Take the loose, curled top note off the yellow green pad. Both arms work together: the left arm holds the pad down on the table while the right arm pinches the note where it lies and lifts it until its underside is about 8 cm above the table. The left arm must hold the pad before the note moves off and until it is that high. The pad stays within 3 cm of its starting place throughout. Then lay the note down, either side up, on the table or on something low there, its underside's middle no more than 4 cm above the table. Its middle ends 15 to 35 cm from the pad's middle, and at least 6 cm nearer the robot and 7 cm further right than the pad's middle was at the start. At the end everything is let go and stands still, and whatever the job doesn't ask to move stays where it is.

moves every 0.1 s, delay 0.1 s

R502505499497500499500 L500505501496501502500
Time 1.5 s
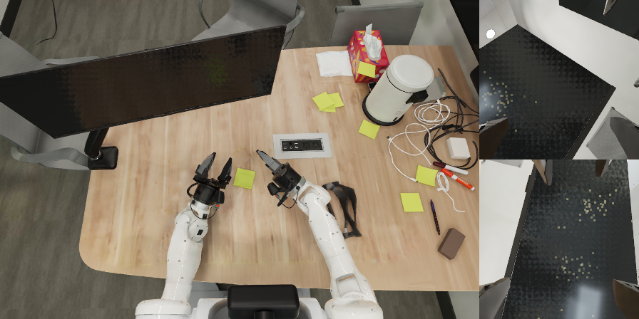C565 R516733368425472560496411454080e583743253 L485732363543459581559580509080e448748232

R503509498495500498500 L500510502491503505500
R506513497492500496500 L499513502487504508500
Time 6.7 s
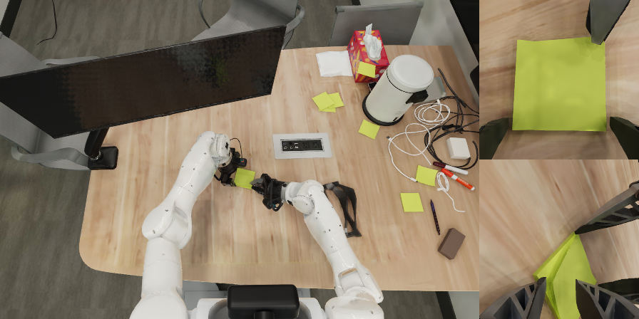C565 R512784356429561537457422545022e585740258 L497788365531595493478500403080e448714297

R495503504 L503506499e498497501
R496502502 L502505498e496496501
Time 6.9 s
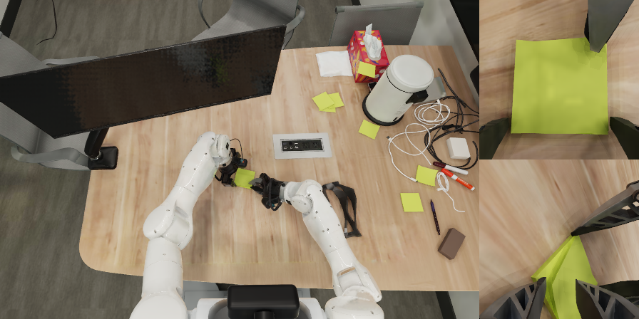C565 R511785357429561537457422545022e584740259 L498789364532594492477500403080e448713297

R498500501 L497502500501500501490
L498500501500499500490
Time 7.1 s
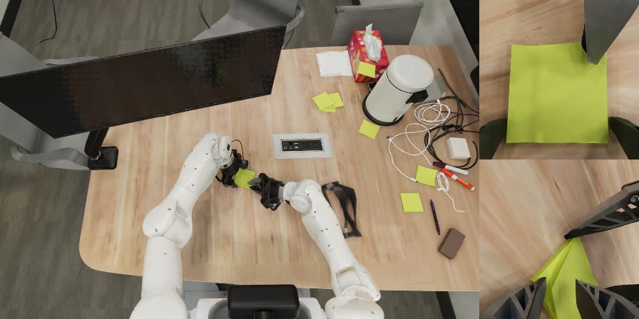C565 R511785357429560537457422545022e584740259 L497789365532595493478500403076e448713297

L501500500500500500494
hold
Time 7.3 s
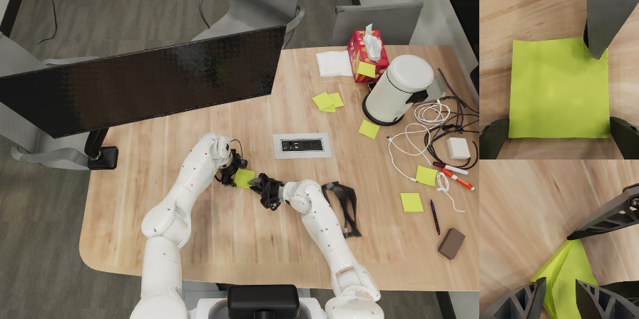C565 R511785357429560537457422545022e584740259 L497789365532595493478500402075e448713297

hold
hold
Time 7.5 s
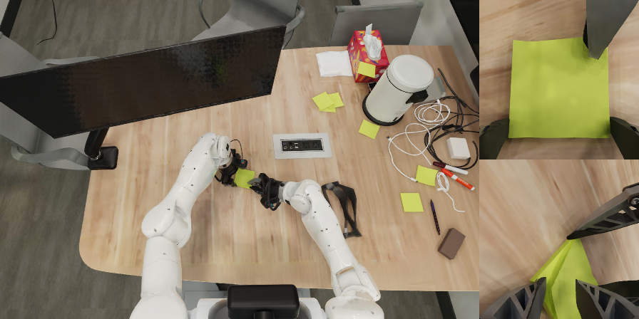C565 R511785357429560537457422545022e584740259 L497789365532595493478500402075e448713297

R500500501500499500478 L501501499500500500506
R500500501500499500478
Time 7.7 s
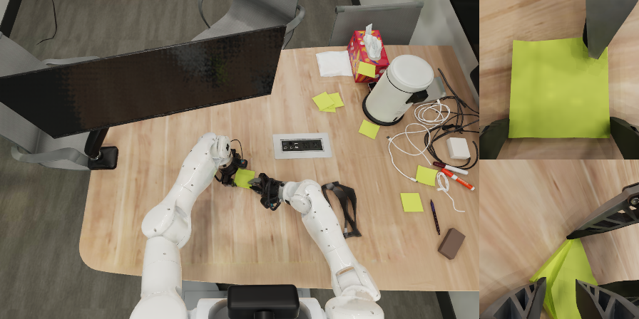C565 R511785357429560537457422545010e584740259 L497789365532595493478500402075e448713297

R500499500501500500491
hold
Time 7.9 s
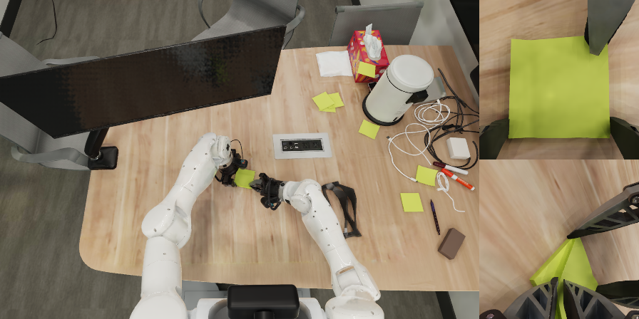C565 R511785357429560537456422544004e584740259 L497789365531595493478500402075e448713297

hold
hold
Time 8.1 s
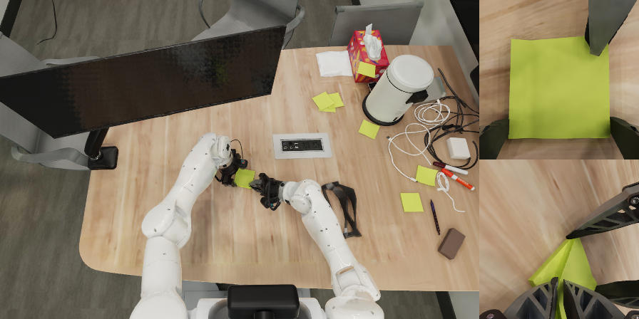C565 R511785357429560537457422544003e584740259 L497789365531595493478500402075e448713297

hold
R504495499
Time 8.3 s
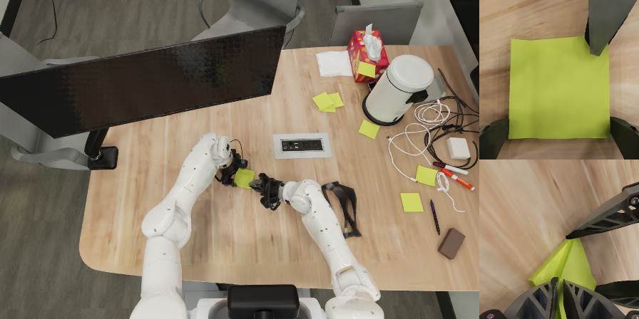C565 R511785357429560537457422544003e584740259 L497789365531595493478500402075e448713297

R508489498
R515480495
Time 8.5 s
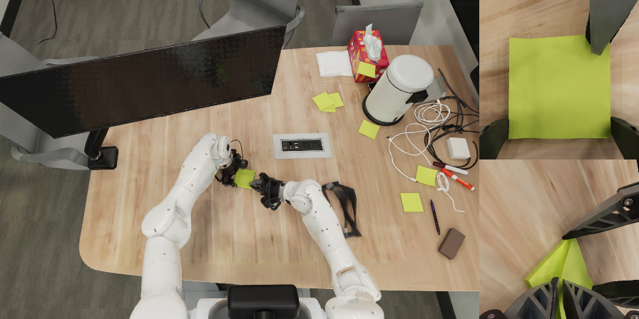C565 R511782357429559537457421544002e585740258 L498789364532594493478500403075e448713297

R520473494 L498501501
R523465494 L494501503
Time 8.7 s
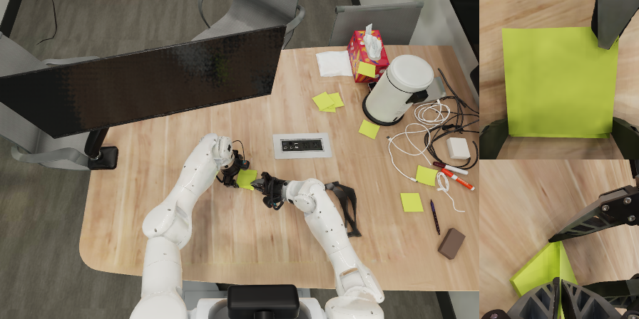C565 R514777355428559536457421544000e588739257 L501789363533594492476500403075e448713297

R523459494 L489502504
R516462492 L494500503
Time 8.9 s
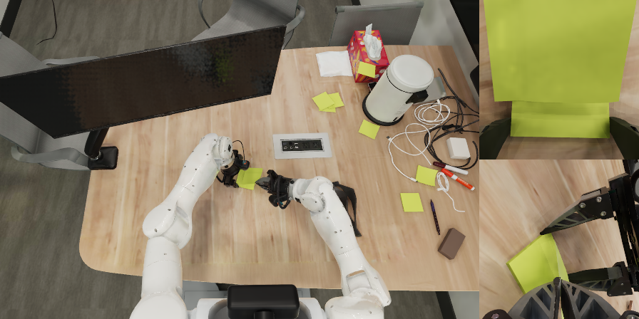C565 R519766354429559537457421544000e593737256 L499789364532594493477500403075e448713297

R513467493 L496500502
R508482496 L497500501
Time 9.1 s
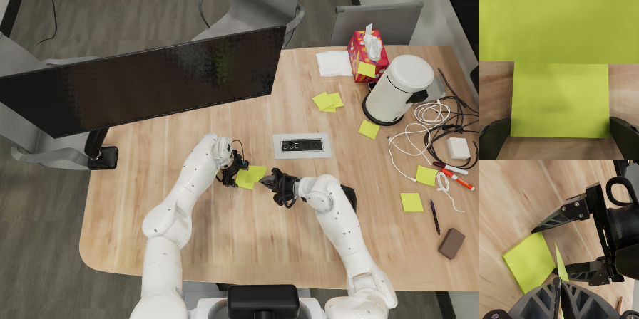C565 R520761353429560537457421544000e594736256 L498789364532594493478500403075e448713297

R503495499
hold
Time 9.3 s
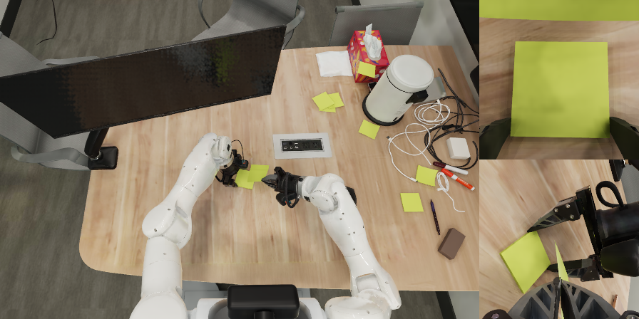C565 R521759353429560537457421544000e595735255 L498789364532594493478500403075e448713297

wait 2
R507502489 L500500500500500500514
R514503479 L500500500500500500505
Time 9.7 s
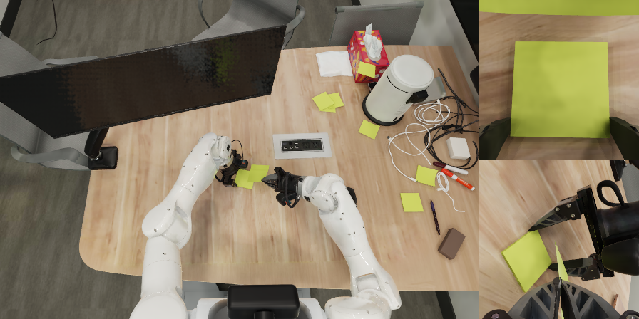C565 R522759351429560537457421544000e597735254 L498790365532595493478500403076e448713297

R519508472 L500499500
R520511468 L502497500
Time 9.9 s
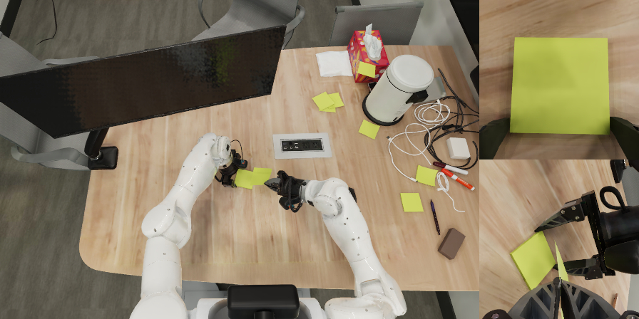C565 R525759347429559538457421543000e600734249 L497790365531595493478500402079e448713297

R518512470 L502497500
R517516471 L499490501
